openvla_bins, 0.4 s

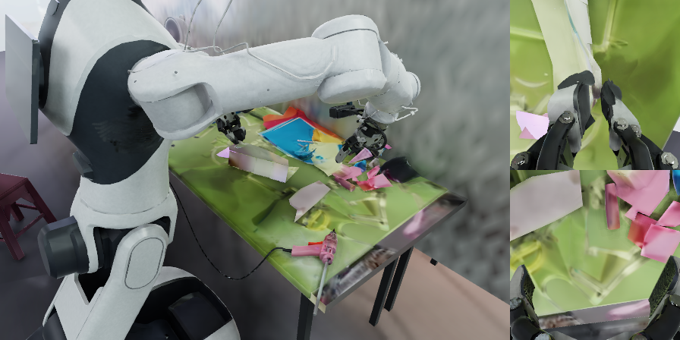R 287 -37 967, -16 60 78, 89 -25 37, 119. L -58 -99 1109, 45 86 24, -55 47 -69, 7. Camera 636, -1 -84 -54

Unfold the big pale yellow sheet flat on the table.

128 128 128 128 128 128 254 114 150 111 139 151 145 0
